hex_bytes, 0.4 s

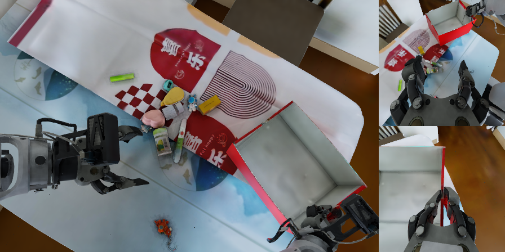R 344 621 -68, 63 63 45, 59 0 -81, 6. L -88 455 42, 84 53 12, 15 -1 -99, 79. Camera 754, 0 97 22, 100 0 0

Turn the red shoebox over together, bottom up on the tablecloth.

8037FA803800800800FFF80080080080080080058E
